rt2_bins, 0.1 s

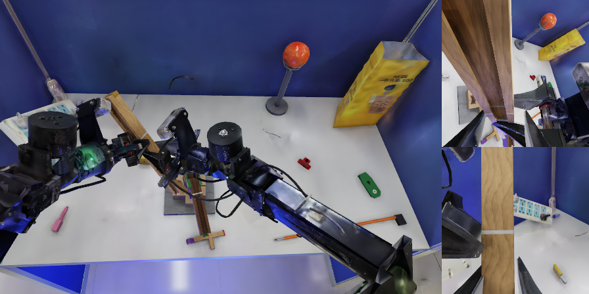R 339 94 310, 35 90 -24, 89 -40 -22, 26. L 333 115 341, 63 -58 -52, -19 -76 62, 37. Camera -2 9 853, 54 -10 -84, -6 -99 8

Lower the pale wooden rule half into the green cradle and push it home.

0 138 127 129 138 150 126 210 121 129 118 118 133 130 93
